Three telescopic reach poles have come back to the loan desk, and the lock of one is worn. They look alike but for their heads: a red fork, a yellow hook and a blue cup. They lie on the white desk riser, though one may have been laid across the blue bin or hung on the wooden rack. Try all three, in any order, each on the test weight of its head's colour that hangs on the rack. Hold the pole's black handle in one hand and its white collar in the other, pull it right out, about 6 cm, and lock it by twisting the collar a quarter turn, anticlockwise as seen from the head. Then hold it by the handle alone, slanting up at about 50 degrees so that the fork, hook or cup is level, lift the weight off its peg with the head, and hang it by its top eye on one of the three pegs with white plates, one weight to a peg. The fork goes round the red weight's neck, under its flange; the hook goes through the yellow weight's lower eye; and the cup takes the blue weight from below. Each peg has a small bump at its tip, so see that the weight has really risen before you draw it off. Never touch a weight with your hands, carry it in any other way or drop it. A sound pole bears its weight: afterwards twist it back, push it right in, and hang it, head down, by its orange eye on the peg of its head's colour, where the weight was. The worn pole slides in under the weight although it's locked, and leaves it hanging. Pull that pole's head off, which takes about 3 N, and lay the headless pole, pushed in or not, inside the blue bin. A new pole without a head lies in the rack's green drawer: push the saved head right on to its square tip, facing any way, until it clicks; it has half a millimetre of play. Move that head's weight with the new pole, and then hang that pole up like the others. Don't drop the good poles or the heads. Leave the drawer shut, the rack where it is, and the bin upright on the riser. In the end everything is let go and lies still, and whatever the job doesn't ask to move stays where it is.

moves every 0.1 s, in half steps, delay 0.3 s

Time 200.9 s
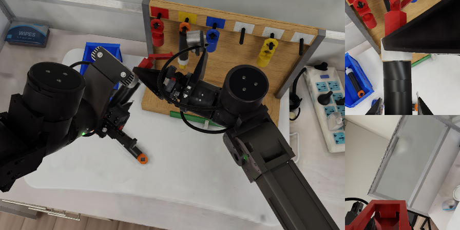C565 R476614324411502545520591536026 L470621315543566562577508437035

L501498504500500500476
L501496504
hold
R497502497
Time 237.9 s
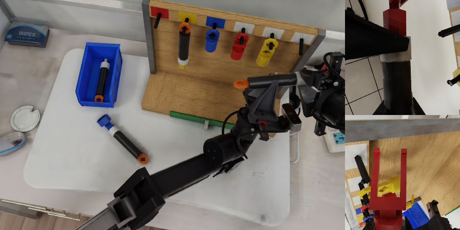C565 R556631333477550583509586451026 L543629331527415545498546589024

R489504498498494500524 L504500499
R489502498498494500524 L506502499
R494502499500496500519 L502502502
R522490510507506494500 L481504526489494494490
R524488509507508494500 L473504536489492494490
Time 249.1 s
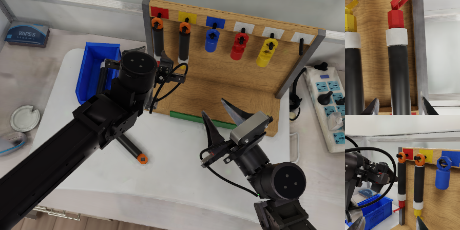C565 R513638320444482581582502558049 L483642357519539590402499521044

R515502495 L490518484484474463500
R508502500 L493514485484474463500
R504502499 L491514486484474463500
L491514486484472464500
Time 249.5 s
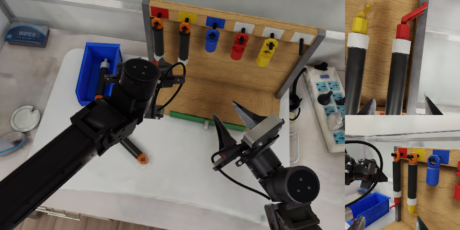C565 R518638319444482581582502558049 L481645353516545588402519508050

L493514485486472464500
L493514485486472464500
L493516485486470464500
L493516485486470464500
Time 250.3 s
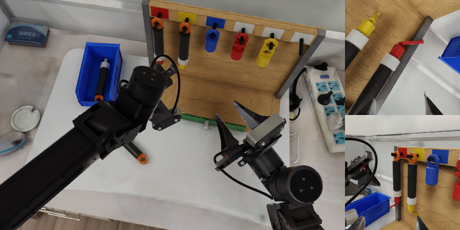C565 R519638319443482580581503558049 L479650347508555583423556470050

L493518487489468468500
L493520487489466468500
L495520487489466468500
L493520485489466470500
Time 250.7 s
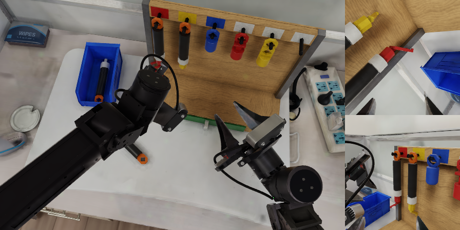C565 R519639319443482580581503559049 L478653345505560580443567453050

L493518485491464469500
L493518487491464469500
L493518487491464469500
L493518485492464471500
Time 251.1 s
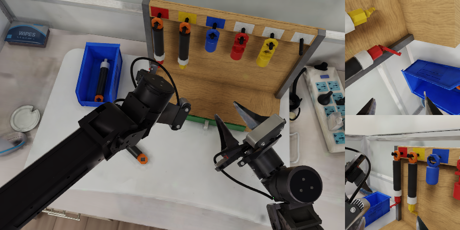C565 R519639319443482580581503559049 L477657342501565576468572439050

L493518485492462471500
L493518485492462471500
L491518488492462473500
L493518485494462473500
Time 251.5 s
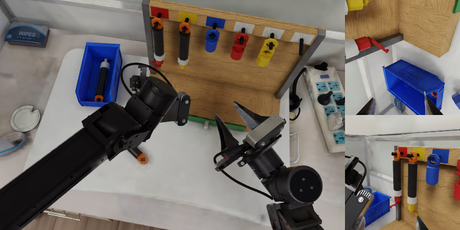C565 R519639319443482580581503559049 L476660339497569572495572431050

L493520485494462473500
L493520485495460475500
L491522486493460475500
L493520485495460477500
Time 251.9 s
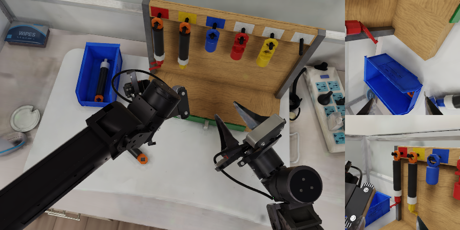C565 R519639319443482580581503559049 L475663337494573568520568429050

L493516485497460476500
L493518485495460477500
L491518486495458477500
L493520485497458476500
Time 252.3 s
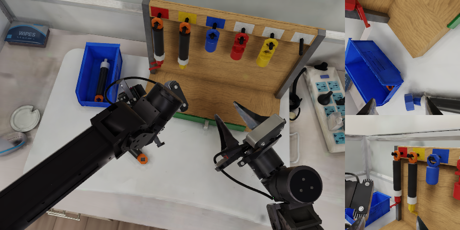C565 R519639319443482580581503559049 L473666334490577563547560435050

L495520485497458478500
L494520483497460478500
L492522483495458478500
L492520483495458478500
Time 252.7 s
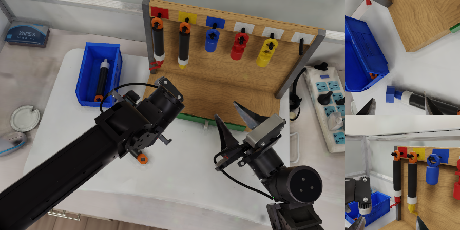C565 R519639319443482580581503559049 L472669331486580558572549451050

L492522483496458480500
L492520483498458482500
L492520483498456482500
L492520483498456482500
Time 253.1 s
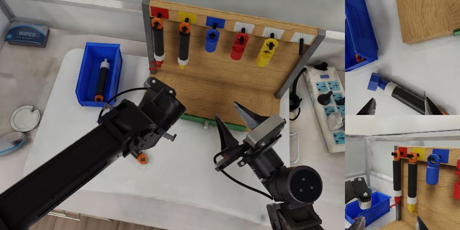C565 R519639319443482580581503559049 L471673328483583553588537471050

L492520483501456484500
L492518483501456484500
L492520483499456486500
L490522482499456486500
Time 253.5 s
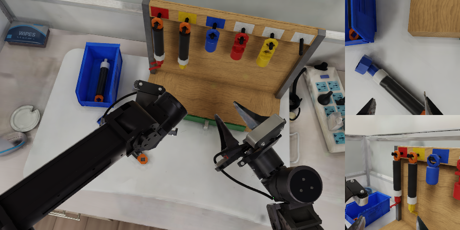C565 R519639319443482580581503559049 L470676326479586548597526496050

L490520482499456486500
L492520481501456487500
L490522482500456490500
L490522482500456490500
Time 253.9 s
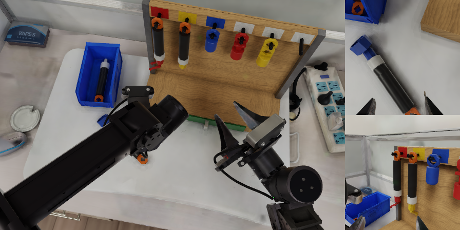C565 R519639319443482580581503559049 L469678323477587543597517519050

L491514486499470494500
L491512488501474496500
L491514488501472496500
L491514486499472496500
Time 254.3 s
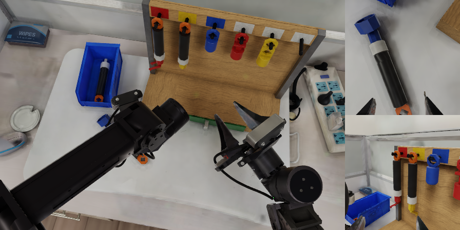C565 R519639319443482580581503559049 L469682320473589537588507546050

L491516486499468496500
L491516486501464496500
L491512488502472498500
L494506491500484500500
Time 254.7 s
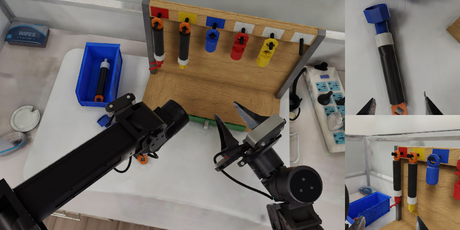C565 R519639319443482580581503559049 L468683319472590534579502561050

L494506491
L494506493
L495504495
L495502495
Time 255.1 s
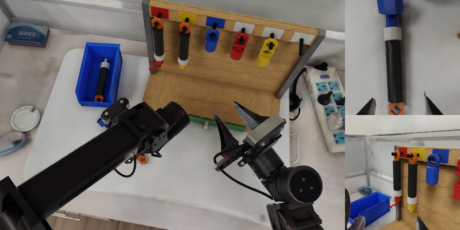C565 R519639319443482580581503559049 L468685318470590531570499572050

L495502495
L495502495
L495502497
L496502499
hold
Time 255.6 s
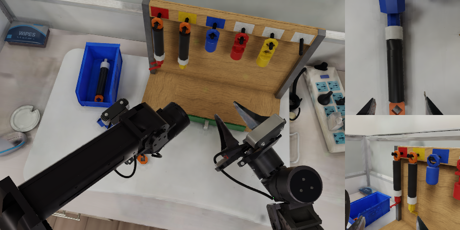C565 R519639319443482580581503559049 L468685317470590530569499572050

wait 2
L489520506
L481538514502500502500
L478544521
L483538524508502498500
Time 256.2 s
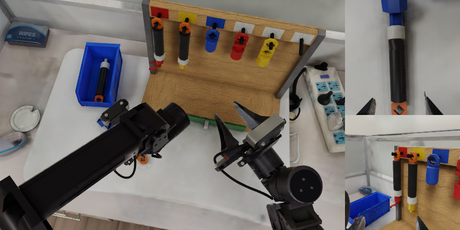C565 R519639319443482580581503559049 L467685317469590529569500572050

L491522516506502499500
L495518515
L495520513
L492522512
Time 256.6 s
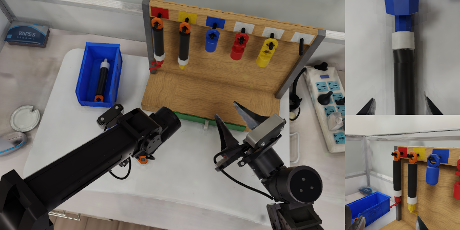C565 R519639319443482580581503559049 L462695318467590528569502573050

L496518511502502502500
L498514511
L498512509
L496512509
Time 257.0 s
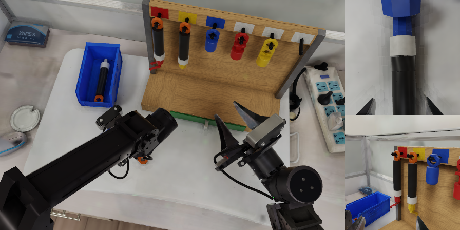C565 R519639319443482580581503559049 L461699320467590529569501573050

L496512509
L496510509
L499504506500502498500
L503500503
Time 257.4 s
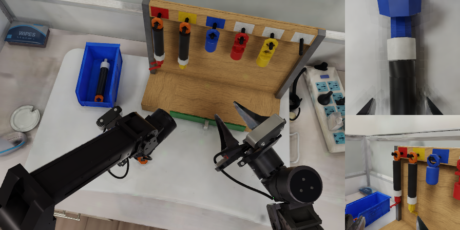C565 R519639319443482580581503559049 L460702320467590529569502573050

L504500501500500498460
L504500501502500498460
L504500501501502496464
L504500501500502498476
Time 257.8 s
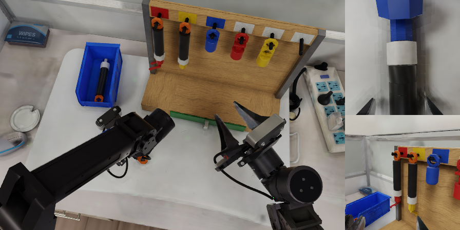C565 R519639319443482580581503559049 L459703321467590529569502573043

L504498501500500498476
L504498501500500498476
hold
hold
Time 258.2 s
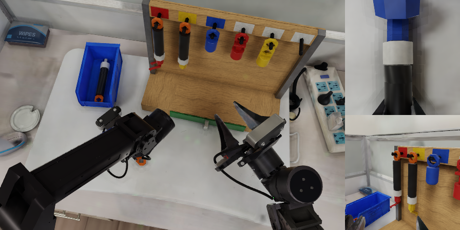C565 R519639319443482580581503559049 L459703321467590530569501572024

hold
hold
hold
hold
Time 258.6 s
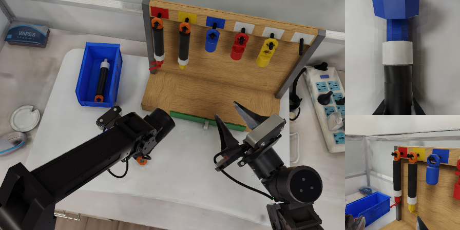C565 R519639319443482580581503559049 L460703321468590529569501572024

R493500495491492508500 L500472498
R486498491483482514500 L501444496
R483500487477476517500 L510432488502516498490
R481498488475476518500 L514432481503532495490
R481498488473476516500 L522438477505540495490
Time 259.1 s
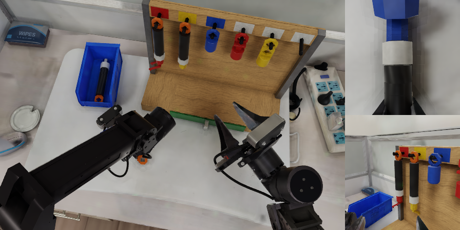C565 R518639318441483579579507561049 L461700321468590529569501572024

R481498488471476516500 L523442475505542497490
R481500486470476514500 L525444474507544496490
R483500485468476515500 L526444476509544496490
R483498485468476515500 L526444478509544496490
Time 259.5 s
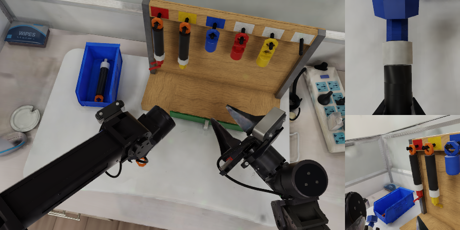C565 R516638316433487573570522568049 L463689318475590535579498561024

R483498485468478513500 L528444478512542498490
R483500485468478513500 L528444478514542497490
R483502485468480511500 L528444478514542499490
R481500486466480511500 L528442480516542499490
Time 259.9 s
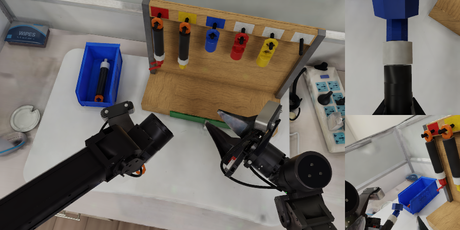C565 R512638313422493562554544572049 L468677313491589545594493534024

R481502488465480509500 L530442477516542499490
R483504487465480507500 L530440479518540500490
R483506487463480508500 L530440479520540500490
R483504487463480508500 L530436479522538499490
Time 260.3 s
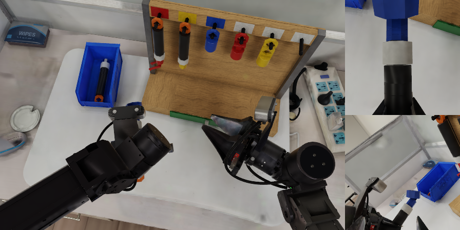C565 R509637310415498553541561568049 L473667308504585552599490507024

R483504487462482506500 L529434482524538499490
R483504487464484504500 L527438484525534501490
R485504489468486503500 L522444489524528499490
R488506490474488501500 L519452492520522500490
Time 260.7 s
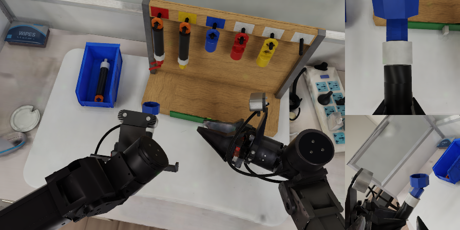C565 R505636308409504542530577557049 L478657302519580557598491481024

R491506494484492501500 L512468499514512499490
R492504493486492501500 L512472499514512499490
R492502493486492501500 L512470499514512497490
R492502493486492501500 L512470498516512497490
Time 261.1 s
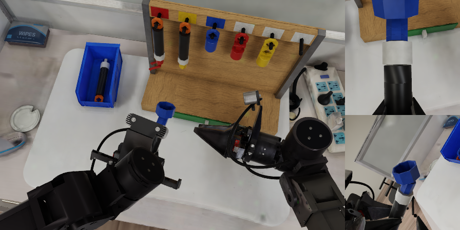C565 R504637306407509535525586545049 L482650299528574561593496463024

R493502495486492501500 L510474500514510497490
R493502495486492501500 L510476500512510498490
R493502495488494501500 L508478500512508498490
R493502495494496499500 L508478500509504496490
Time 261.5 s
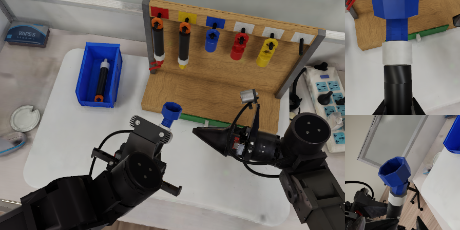C565 R503637306405510530522589539049 L483646298533570563589499455024

R493502495 L508478500505500495490
R495502497 L507482503505498495490
L505488503
L503492505
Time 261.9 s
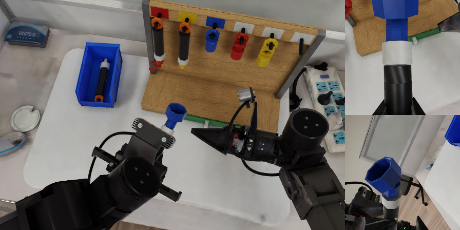C565 R502637305405512528521591534049 L484644297536568564587501450024

L503492505
L503492505
L503492505
L503492503
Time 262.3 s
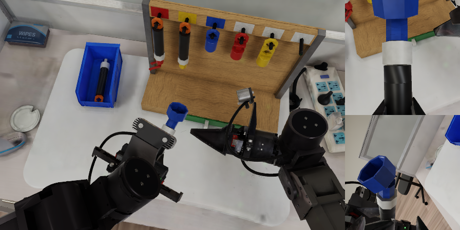C565 R502637305405512527521592534049 L485643297536568564587501450024

L503494503
hold
hold
hold
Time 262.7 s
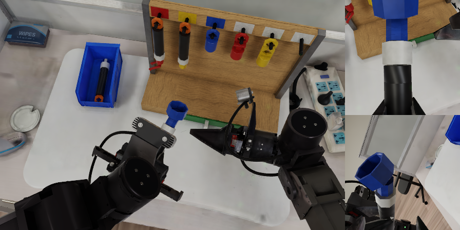C565 R502637305404512527521592534049 L485643297536567565587501451024

hold
R476498501497502503500
R458498503495506505500
R462498506497506505500
R474498512498506502500
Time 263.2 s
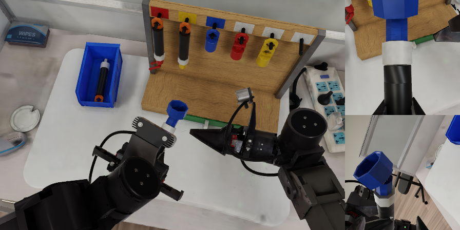C565 R502637305404512527521592534049 L485642297536566565587500451024

R476498513
R476496511
R482494512
R490496510
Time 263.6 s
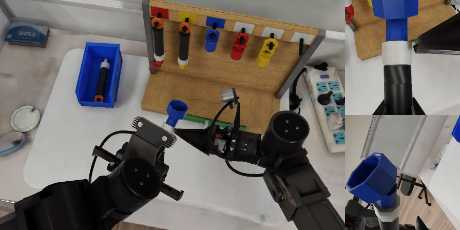C565 R494637305404511527520593532049 L485642297536566565587500451024

R491496508
R490498508
R488498509
R490498508
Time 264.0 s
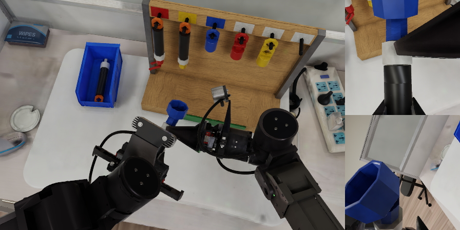C565 R490637306404511527520593532049 L485642297536566565587500451024

R493498506
R497500503
R498500502500502502460
R501500504500502500460
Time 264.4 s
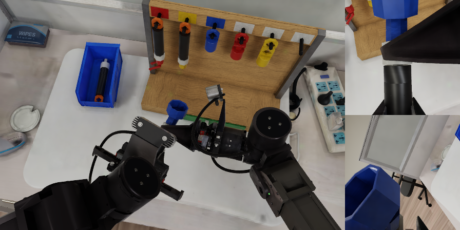C565 R488637306404511527520593532049 L485642297536566565587500451024

R503500503498502500466
R503500503498502500475
R503500503498502500475
R503500503500502500475
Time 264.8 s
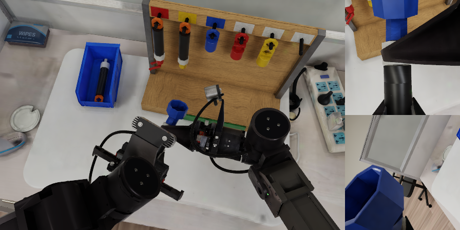C565 R487636306404510527519592533026 L485642297536566565587500451024

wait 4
R512492518
R524484534498498500490
R529480543
R527482539
R518488527
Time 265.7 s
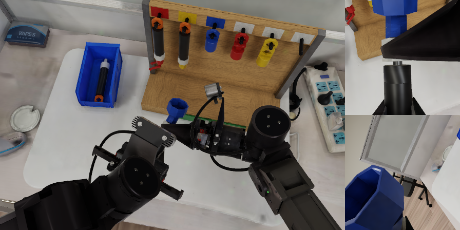C565 R488636308404510527519593533026 L485642298536566566587500451024

R515490521
R514492519
R514492519
R512492516
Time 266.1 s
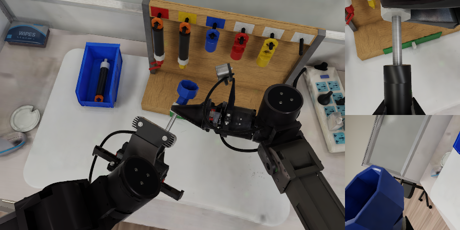C565 R492632315404510527519593533026 L485642298536566565587500451024

R509494514
R508496509
R508498507
R507498505 L498504498
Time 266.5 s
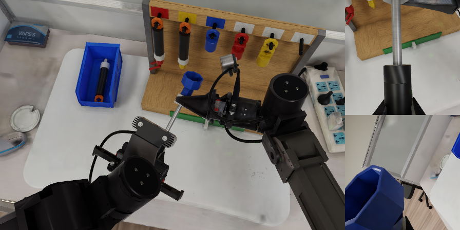C565 R494631319404510526519593532026 L485642298537566566587500451024

R507500505503500505490 L499504496492508490490
R507502503504498511490 L501502496485516477490
R505500503507496515490 L503502493481520469490
R507496505509496514490 L505498495481520467490
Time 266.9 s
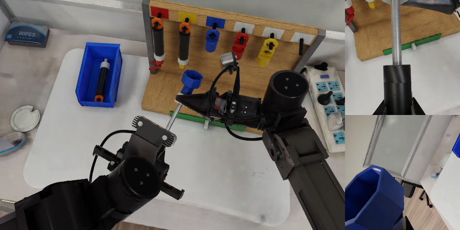C565 R494630319404510525518593532026 L486642298538566565587498451024

R507494505511496514490 L505498495481520467490
R509494502511494514490 L507498494483522467490
R508494500511494514490 L507498492482522465490
R508496500511494514490 L507496492480522465490
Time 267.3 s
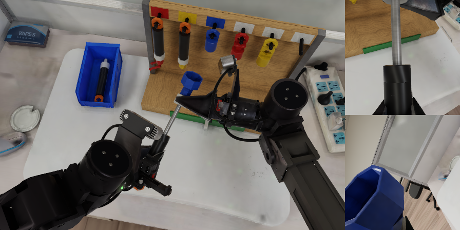C565 R494631319403501522509593536026 L486642297556564552580475445024

R508496500509494514490 L506496491480522465490
R508496498511494514490 L506496491480522465490
R508494498511494514490 L506494489482522465490
R508494498511494514490 L506492489482522463490
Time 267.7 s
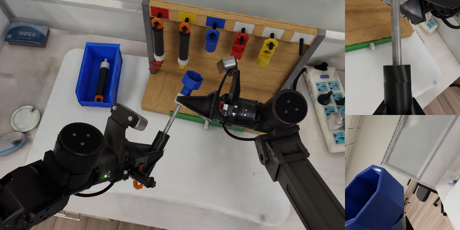C565 R494631319402492519500591540026 L486642298572556540567455442024

R508490498511494514490 L506492489480522463490
R508488500511494514490 L506492489480524463490
R506486499512494516490 L506490489482524463490
R506488499512496516490 L506490489480524461490
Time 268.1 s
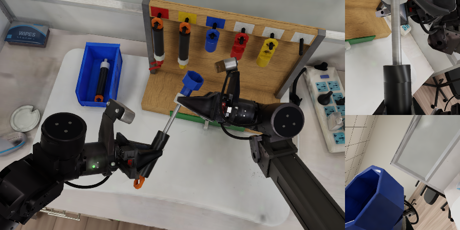C565 R494631319403482514490589545026 L486642297587543526549435442024

R506490499508498510490 L503490487486518474490
R504488499503500505490 L504490489495512487490
R504490501 L500494492499508496490
R502494502 L500496492500506498490
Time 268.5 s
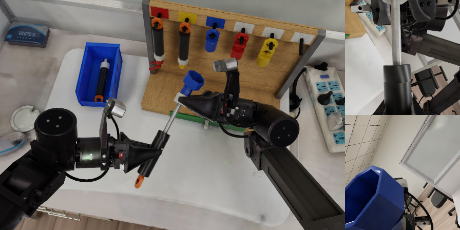C565 R494630319404472508480584550026 L486642297597523511525418448024

R502494502 L500498492500506498490
R502494502 L500498492500506498490
R502496502 L502498491500506498490
R503496503 L502498491
R503496503 L501498494
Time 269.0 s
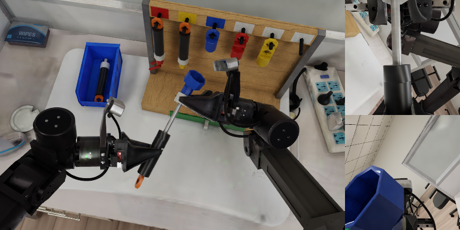C565 R494630319405471508478584550026 L487641297597520510522417449024

R503496503 L501498494
R503498503 L501500494
R503498503 L501500494
R502498502 L501500496
L501500496
R503498503 L501500496
L501500496
L501500496
